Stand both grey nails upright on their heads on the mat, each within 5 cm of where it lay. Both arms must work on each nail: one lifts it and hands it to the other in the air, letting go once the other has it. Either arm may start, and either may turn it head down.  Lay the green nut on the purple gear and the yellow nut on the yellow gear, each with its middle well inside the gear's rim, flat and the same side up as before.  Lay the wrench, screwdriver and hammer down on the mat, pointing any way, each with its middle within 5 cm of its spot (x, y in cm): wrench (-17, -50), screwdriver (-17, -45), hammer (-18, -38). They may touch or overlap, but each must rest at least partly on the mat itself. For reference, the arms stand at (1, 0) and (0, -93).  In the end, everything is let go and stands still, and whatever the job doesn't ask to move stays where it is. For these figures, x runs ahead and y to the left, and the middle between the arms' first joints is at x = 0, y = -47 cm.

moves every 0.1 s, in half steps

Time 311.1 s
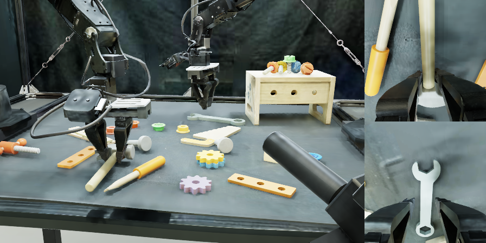C516 R516557489502600498458499409028 L468562405501600499401501516014

R492490519 L492514503
R491490515504502505500 L492512503
R490490513 L492510503
R491492512 L492510503
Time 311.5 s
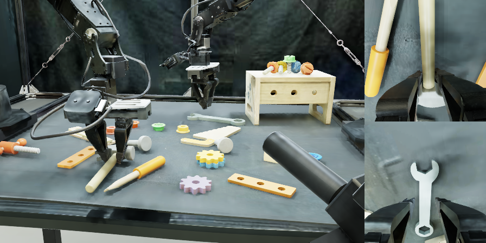C516 R516556490502600498458499409028 L468562405501600500401501516014

R490490513 L492510503
R493492511 L494508502
R496494508 L494506502
R498496504
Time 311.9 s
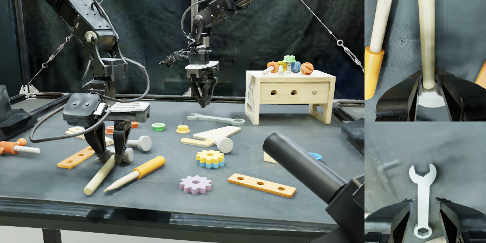C516 R515556491501600499457500409028 L467563405500600500401500515014

R500498503
hold
hold
R498514501500500500519
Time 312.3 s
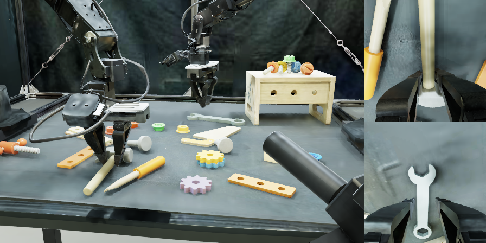C516 R515556491500600500457500410032 L467564405500600500401500516014

R498526501500500500519
R497534500500500500510
R502534499
R505532494
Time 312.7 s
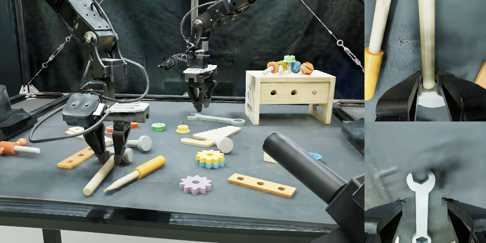C516 R513559492499600501457500410047 L467564405500600500401500516014

R508528494
R509528493
R509526493
R509524493
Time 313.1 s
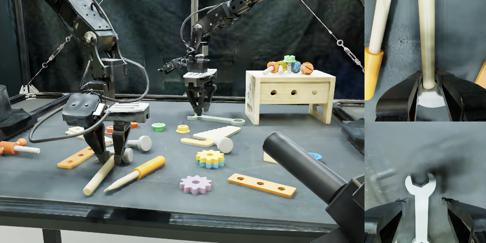C516 R513562492498600501457500410047 L467564405500600500401500516014

R509526493
R509522493
R508518491
R509516493
